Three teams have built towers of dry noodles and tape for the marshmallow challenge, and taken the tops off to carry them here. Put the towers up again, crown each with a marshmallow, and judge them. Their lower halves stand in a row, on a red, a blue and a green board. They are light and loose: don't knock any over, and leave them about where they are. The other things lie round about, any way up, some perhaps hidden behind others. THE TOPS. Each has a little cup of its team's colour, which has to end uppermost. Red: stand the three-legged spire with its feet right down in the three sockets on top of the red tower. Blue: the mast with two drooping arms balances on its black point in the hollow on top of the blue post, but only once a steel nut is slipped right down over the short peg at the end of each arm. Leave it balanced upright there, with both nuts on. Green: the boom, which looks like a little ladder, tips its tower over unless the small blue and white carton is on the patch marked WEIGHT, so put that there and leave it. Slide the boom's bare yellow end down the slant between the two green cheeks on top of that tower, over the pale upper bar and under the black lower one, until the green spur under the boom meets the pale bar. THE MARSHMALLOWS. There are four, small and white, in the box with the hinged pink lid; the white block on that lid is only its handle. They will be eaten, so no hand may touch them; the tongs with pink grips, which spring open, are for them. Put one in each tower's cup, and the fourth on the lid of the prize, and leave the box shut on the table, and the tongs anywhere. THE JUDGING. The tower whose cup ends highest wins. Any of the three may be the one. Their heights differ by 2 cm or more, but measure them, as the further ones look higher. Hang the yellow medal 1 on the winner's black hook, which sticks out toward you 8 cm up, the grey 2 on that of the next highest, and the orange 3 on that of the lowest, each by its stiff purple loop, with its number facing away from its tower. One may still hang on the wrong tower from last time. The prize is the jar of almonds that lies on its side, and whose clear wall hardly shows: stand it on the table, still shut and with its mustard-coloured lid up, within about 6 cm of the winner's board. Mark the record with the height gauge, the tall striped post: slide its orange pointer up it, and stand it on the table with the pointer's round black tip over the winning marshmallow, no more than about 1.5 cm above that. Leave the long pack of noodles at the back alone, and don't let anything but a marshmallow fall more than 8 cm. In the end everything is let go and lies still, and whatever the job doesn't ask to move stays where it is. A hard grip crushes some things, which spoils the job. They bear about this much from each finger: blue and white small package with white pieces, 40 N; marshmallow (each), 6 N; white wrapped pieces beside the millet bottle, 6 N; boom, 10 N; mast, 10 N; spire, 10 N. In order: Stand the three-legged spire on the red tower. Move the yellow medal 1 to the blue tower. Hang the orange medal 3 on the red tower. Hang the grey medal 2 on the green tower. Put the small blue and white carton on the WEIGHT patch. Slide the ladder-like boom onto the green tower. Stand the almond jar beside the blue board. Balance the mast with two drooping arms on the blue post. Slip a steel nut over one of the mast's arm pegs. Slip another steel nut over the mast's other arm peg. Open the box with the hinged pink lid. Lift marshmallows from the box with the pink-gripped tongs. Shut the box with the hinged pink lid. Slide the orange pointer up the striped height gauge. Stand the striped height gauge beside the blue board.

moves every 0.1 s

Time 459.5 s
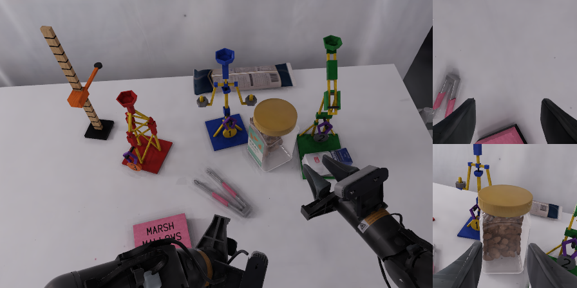C555 R539639332457517589590500544037 L497649285529592526467535412050

L448541496511512538500
L448536500513512538500
L449532504515513538500
L453525508518515537500
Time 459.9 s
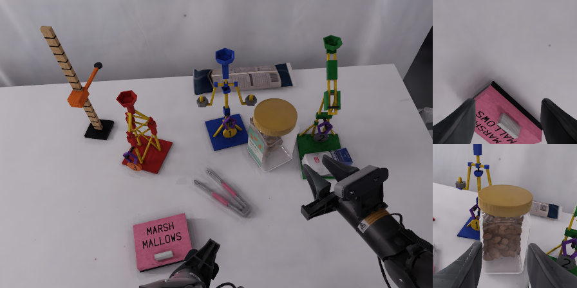C555 R539639332457517589590500544037 L482660284495593537442527423050

L456520511520516536500
L463513514522518533500
L469508516523520532500
L478503516524522528500
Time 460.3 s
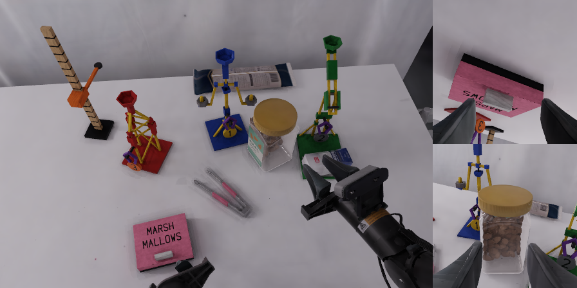C555 R539639332457517589590500544037 L471665288474576559419516443050

L485499516523523526500
L492496513521522521500
L496495511519520518500
L499495507515517514500
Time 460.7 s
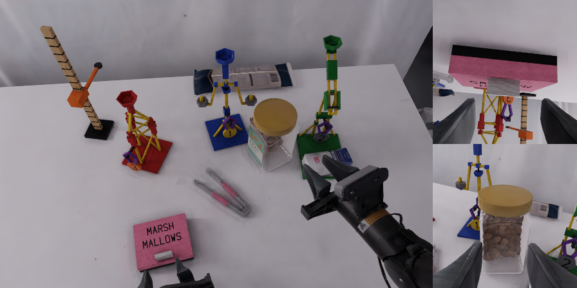C555 R539639332457517589590500544037 L469665291476557579406505467050

L500495505512514511500
L499496504508508508500
L498497503505504505500
L496497502504501503500
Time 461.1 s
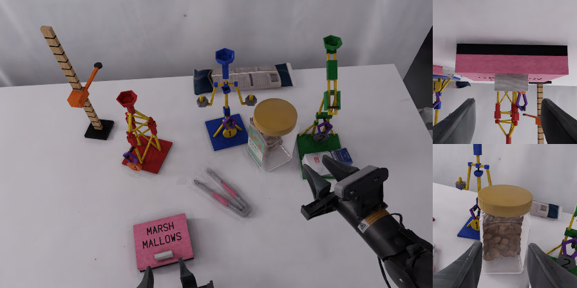C555 R539639332457517589590500544037 L470665292481550584403502477050

L496497502503500503500
L495497502503500503500
L495497502502500503500
L495498502502500503500
L495498502502500503500
L495498502502500503500
L495498502502500503500
L495498502502500503500
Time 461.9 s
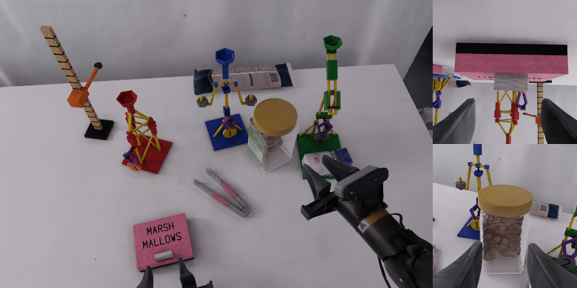C555 R539639332457517589590500544037 L469665292481550585403502477050

L496498501502500503500
L498498501
hold
hold
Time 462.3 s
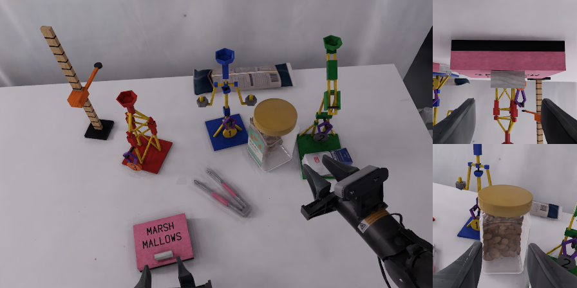C555 R539639332457517589590500544037 L469665292480548585403501476050

hold
L499503506
L498507512
L498507510
L498508511
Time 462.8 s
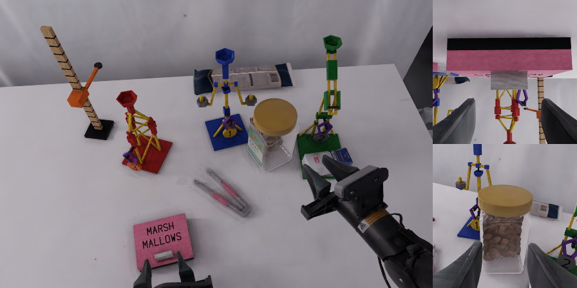C555 R539639332457517589590500544037 L468665295479546586403499477050

L498509510
L498509510
L499509508
L499508507
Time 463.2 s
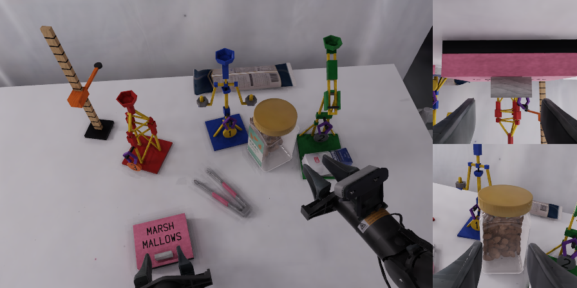C555 R539639332457517589590500544037 L468667298480546586403499477050

L499508507
L499507505
L499507505
L498507506
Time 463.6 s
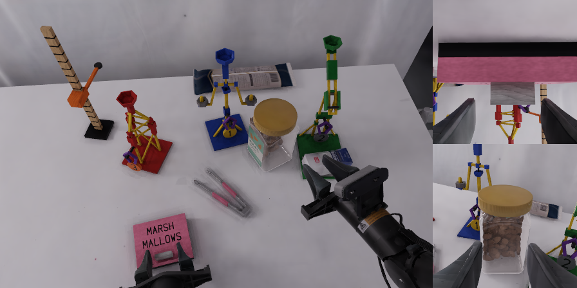C555 R539639332457517589590500544037 L468668300480546586403499478050

L498506504
L499505502
L500505500
L499505500
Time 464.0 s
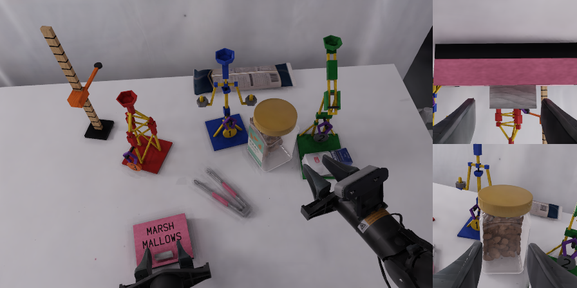C555 R539639332457517589590500544037 L467668301480546586403499478050

L499504500
L499504500
L499504499
L499504499
L499504499
L500504499
L500504499
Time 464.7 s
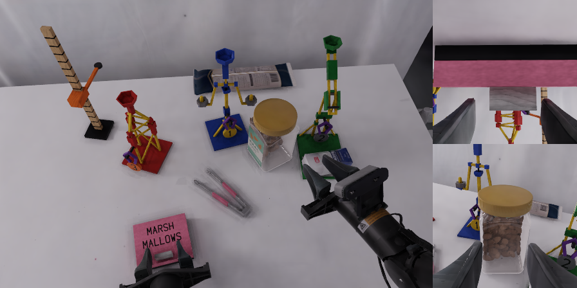C555 R539639332457517589590500544037 L467669301480547586403499478050

L499503499
L499502500
L499502500
L499502500
L500502499
L500502499
L500502499
L499502500
L499502500
hold
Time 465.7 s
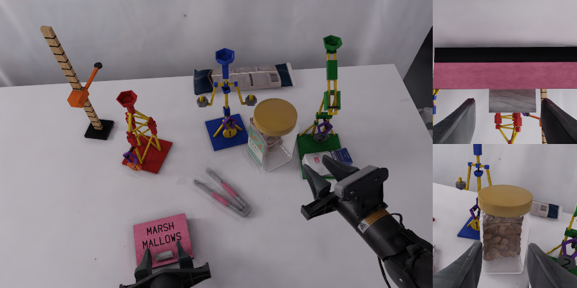C555 R539639332457517589590500544037 L467669301480547586403499477050

hold
hold
hold
L500501500500500500495
L500500500500500500495
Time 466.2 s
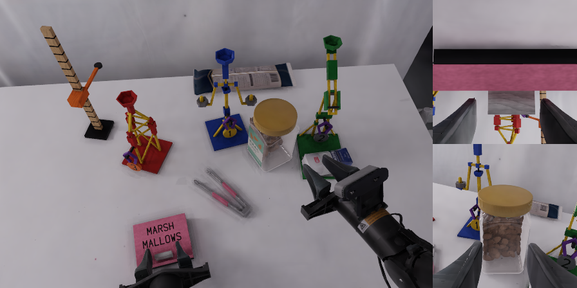C555 R539639332457517589590500544037 L467669301480548585403500477047

L501500500500500500492
L501500500500500500492
L500500500500500500492
L500500500500500500492
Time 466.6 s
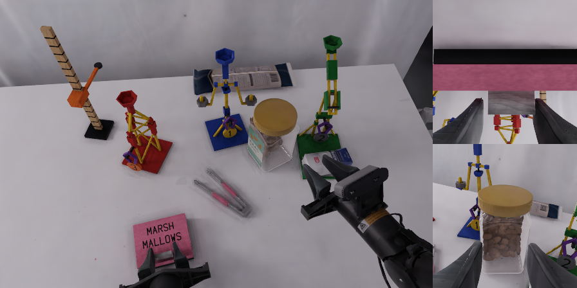C555 R539639332457517589590500544037 L467669301480548585403500477036

L500500500500500500492
L501500500500500500494
L501500500500500500495
L501500500500500500495
L500500500500500500506
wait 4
L500497501495499499500
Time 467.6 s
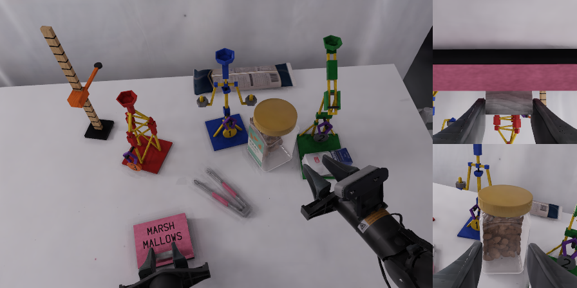C555 R539639332457517589590500544037 L467669301480548585403500477034

L500494503491498498500
L499492504487497498500
L500491504485496497500
L500491505484495497500
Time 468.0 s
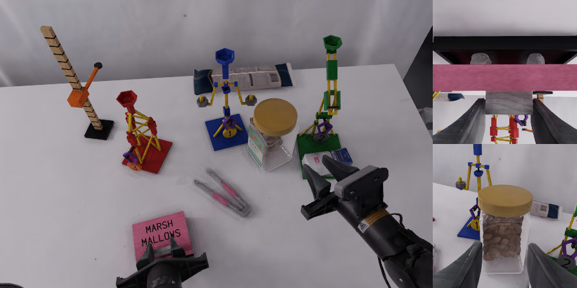C555 R539639332457517589590500544037 L466667303479560578403500474034

L500491505484495496500
L500491505484496496500
L500491505485497496500
L500492505485497496500
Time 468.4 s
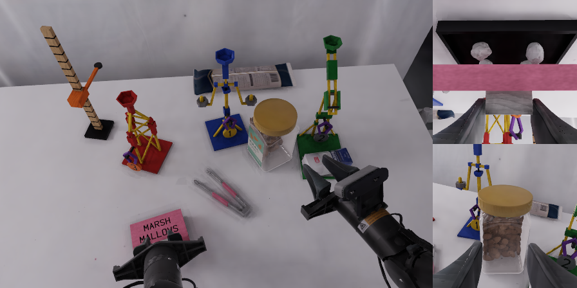C555 R539639332457517589590500544037 L466664305478572565405500469034

L500492505485497496500
L501492505485497496500
L501492506485497495500
L501493506485497495500
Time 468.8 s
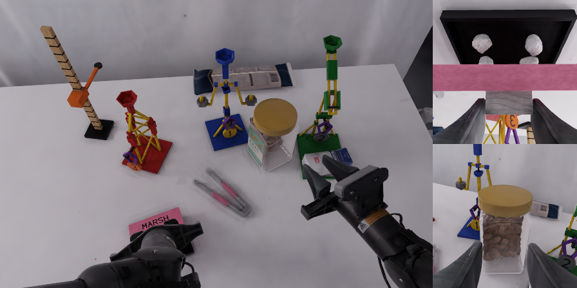C555 R539639332457517589590500544037 L465662307479583552407499464034

L500493506486498494500
L499493506486498494500
L499493506486497494500
L499493507485497494500
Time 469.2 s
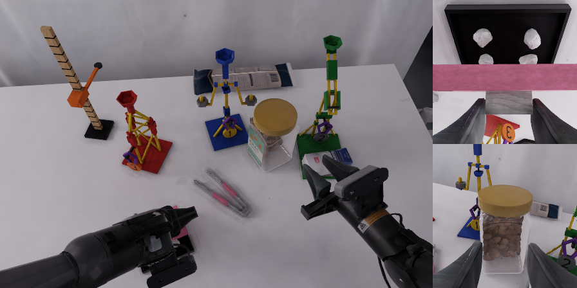C555 R539639332457517589590500544037 L464660310483591538408499461034

L499494507485496494500
L498494508484496493500
L498494508484497493500
L498495507485497493500
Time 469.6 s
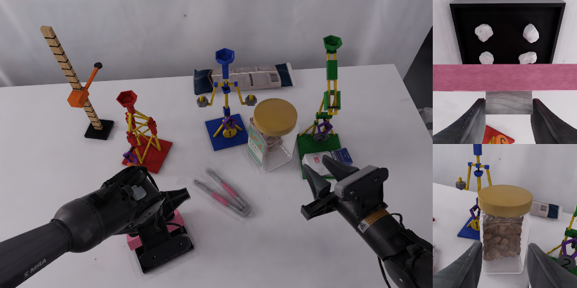C555 R539639332457517589590500544037 L462659313488597522410499456034

L499496505486497494500
L500496504488498495500
L501497503490498495500
L501498501493499497500
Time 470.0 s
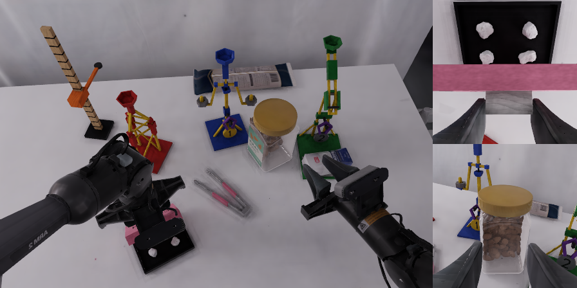C555 R539639332457517589590500544037 L461658315493599511412499453034

L502498499496500498500
L502499498
L502499498
L503499498
L503499498
L503499498
L502499498
L502499498
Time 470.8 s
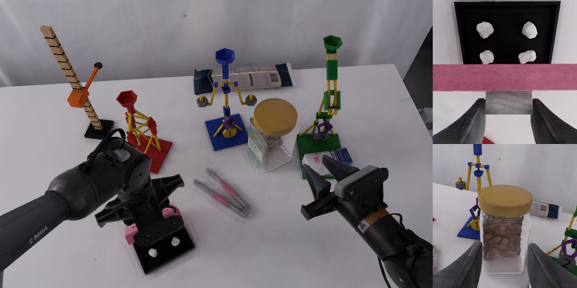C555 R539639332457517589590500544037 L461658315494599510412499453034

L502499498
L502499498
L502499499
L502499499
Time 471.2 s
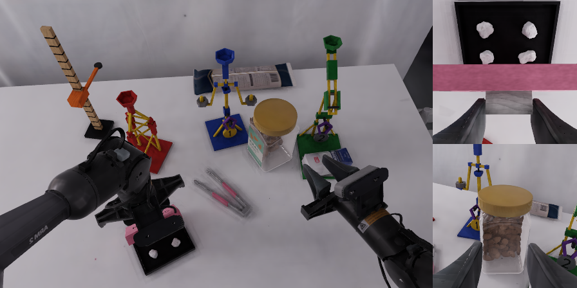C555 R539639332457517589590500544036 L461658315495599509412499453034

hold
hold
hold
L501499500500500500514
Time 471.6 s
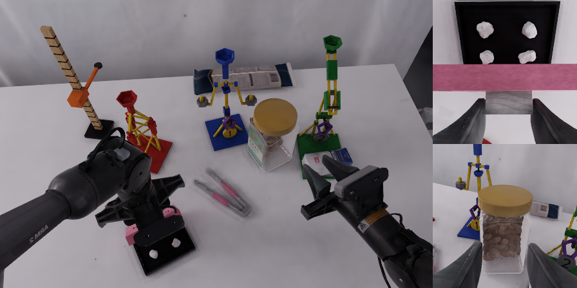C555 R539639332457517589590500544036 L461658315495600508412499453036

L501499500500500500514
L501499501500500500509
hold
hold
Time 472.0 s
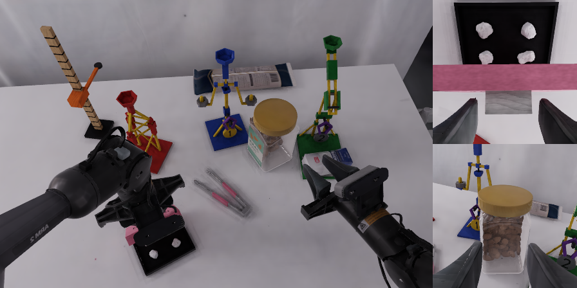C555 R539639332457517589590500544036 L461658314494600508412499453047

hold
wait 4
L501500501506500502500
L503500501511500504500
L502500501516500506500
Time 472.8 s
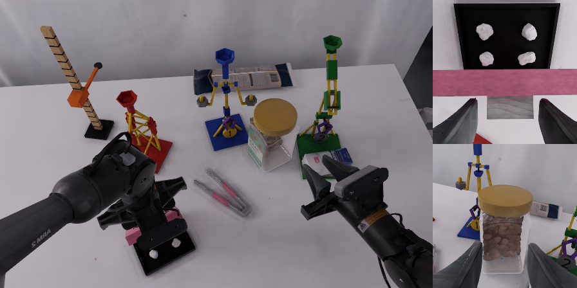C555 R539639332457517589590500544036 L462658314491599512412498453047

L500498502518501507500
L499497503518501507500
L499496503518500507500
L499497503516500506500
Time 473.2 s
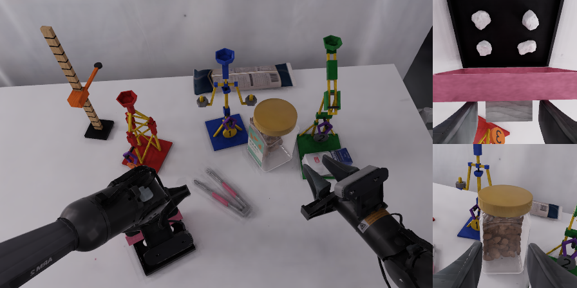C555 R539639332457517589590500544036 L461658314482594528412497453047

L499497503515500505500
L499497503512501503500
L500497502510501502500
L501497502507501501500
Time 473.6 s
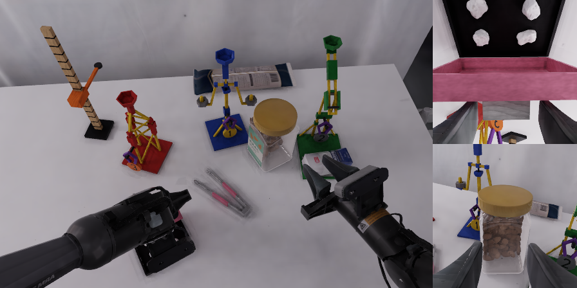C555 R539639332457517589590500544036 L460658314476589538412498452047

L502497501505502500500
L501498501503502500500
hold
L501498501
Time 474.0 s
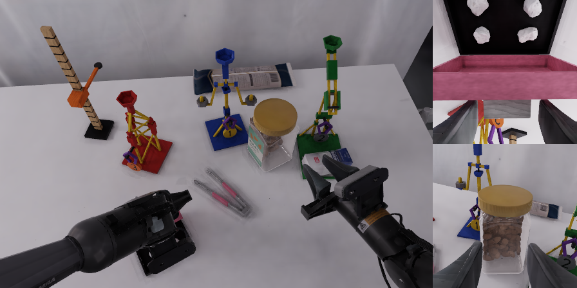C555 R539639332457517589590500544036 L461658315476589540412498452047

L501498500
L501498500
L502498501
L502499501
L502498501
L502498501
L501498501
L502498501
L502499501502502499495
L501498501502501499495
L501498501502501499492
L501498501502501499492
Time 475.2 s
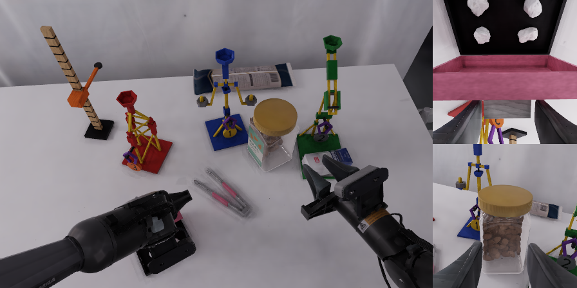C555 R539639332457517589590500544036 L461658315476589540412498452038

L501499501502502499492
L501498501502502499492
L501499500501501500494
L501499500501501500495
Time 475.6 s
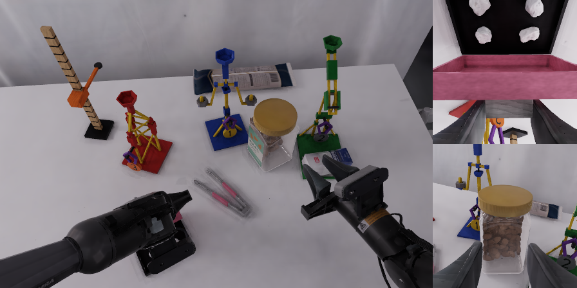C555 R539639332457517589590500544036 L461658315477589540412499452034

L501499500501501500495
L502499501501501499506
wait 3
L497498503497497498500
L494498506493494496500
L492497508489491493500
L492498508487489492500
L490499507486489492500
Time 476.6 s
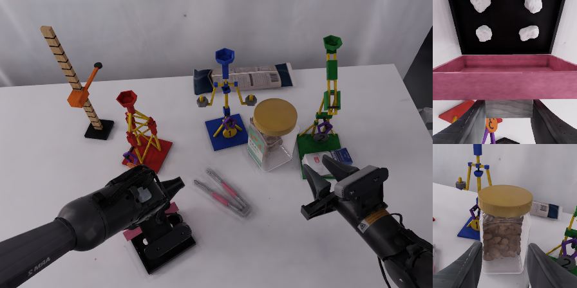C555 R539639332457517589590500544036 L458657317481594530417500444034

L490500505486489492500
L491501504487490492500
L492501503488491492500
L493501502490492493500
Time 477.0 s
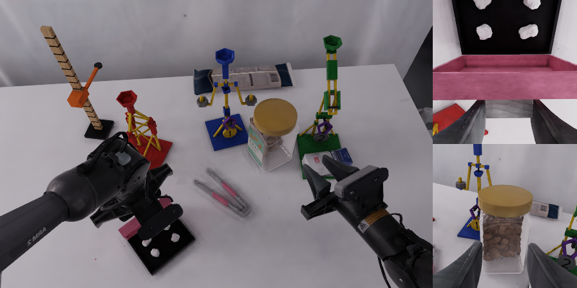C555 R539639332457517589590500544036 L455657319487598516424500436034

L495501501492494494500
L497500500494496496500
L499500499496498498500
L500500498497498499500
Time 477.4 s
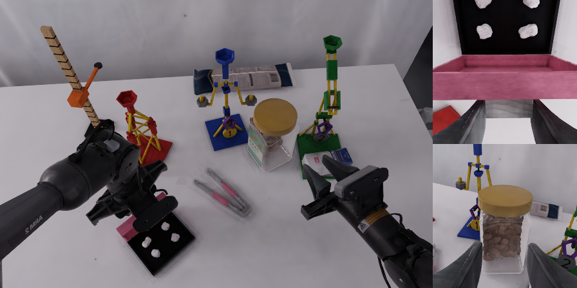C555 R539639332457517589590500544036 L454657320490599511426500433034

hold
hold
hold
hold
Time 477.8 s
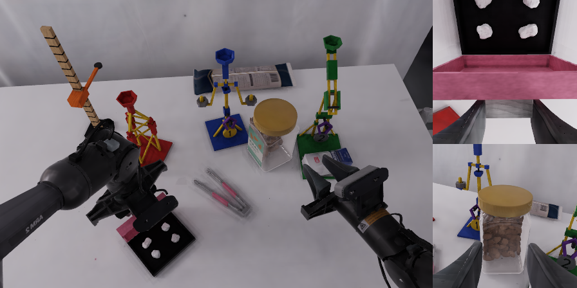C555 R539639332457517589590500544036 L454657319490599510426499432034

L500500500499499499514
L500500500500500499514
L500500500500500500509
hold
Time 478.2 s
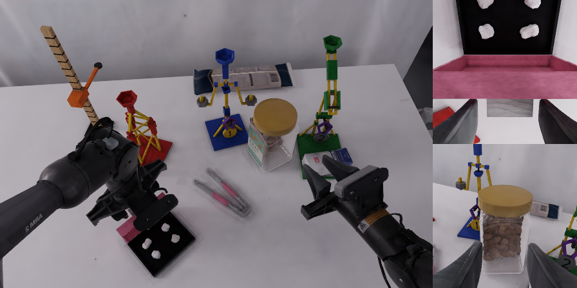C555 R539639332457517589590500544036 L454657319491599509427500432047

hold
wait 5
R490509502496496497522 L499492501503501503500
R479518504492493493522 L499484502507501506500
R464532505487489489511 L496478502509496504500
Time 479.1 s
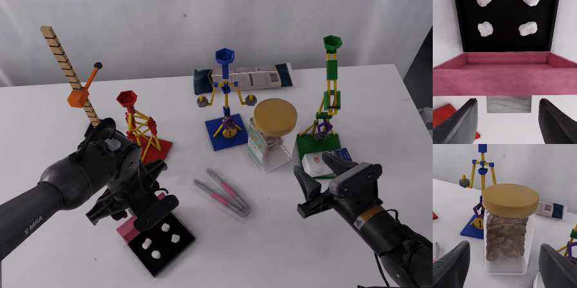C555 R536640333454521586588498547057 L454655319488599512427499432047

R454542505482486485500 L492475502511490501500
R444546505480484486500 L487478499509481492500
R438547505478484487500 L484482496508474485500
R439548499478485488500 L481486493506469480500
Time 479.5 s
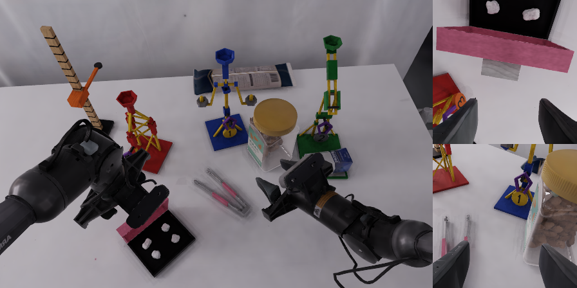C555 R517653335445544571578497562058 L449648319491598519442510419047

R443549493479487488500 L484487492506466476500
R454546491483490489500 L486486493507466475500
R462542492486492490500 L487485494508466475500
R474532499491495493500 L487484495509465475500
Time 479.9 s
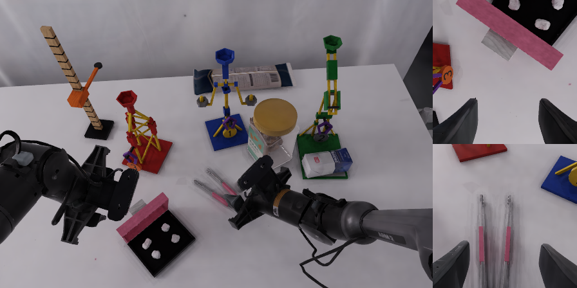C555 R502666333443561556570500571058 L443643315507596526481527406047

R483525504495498496500 L487483495509465475500
R491516503498499498500 L487483495509465475500
R496511500 L486482494509465475500
R498506499 L486483494509465475500
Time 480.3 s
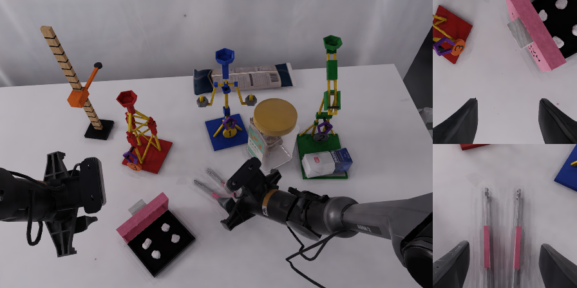C555 R499671334444564553569500572058 L438638312518590539525535409047

R498503499 L486484494509465475500
R498502499 L486485494509465475500
R498502499 L485486494508465475500
R498502499 L485487495508465474500
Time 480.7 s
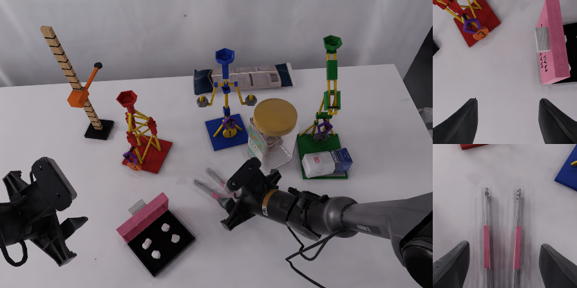C555 R499671334444564553569500572058 L433634309523581555564530430047

R498503499 L485488496508465474500
R498502499 L485489496508466475500
R498502499 L485490497508468476500
R498502499 L486491498508471479500
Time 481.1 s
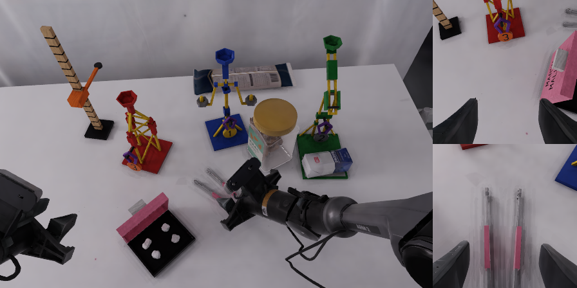C555 R499671334444564553569500572058 L429631306521571567588516456047

R498502499 L488493499507475482500
R499502499 L490494499506480485500
R499502499 L490495500506483488500
R499502499 L493497501504489492500
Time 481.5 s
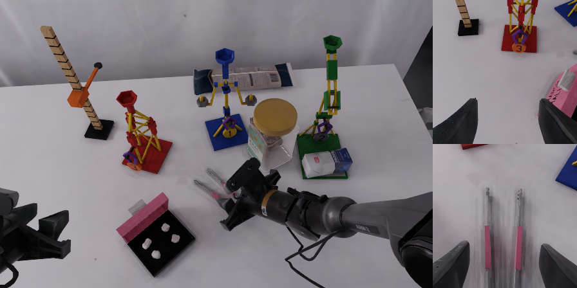C555 R499671334444564553569500572058 L426629305515563576598503478047

L496498501503493495500
L497498502502496498500
L497499501502497499500
L497499501501497499500
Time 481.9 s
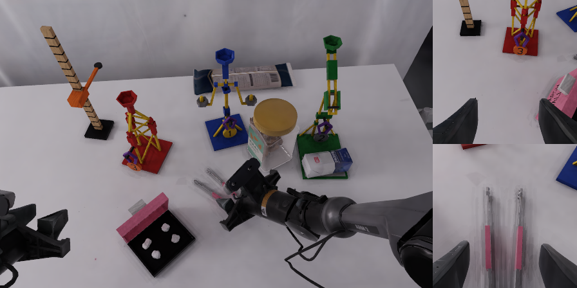C555 R499671334444564553569500572058 L426629305515562577598501481047

L497499501501497499500
L498499501501497499500
L497499502502497499500
L497499502
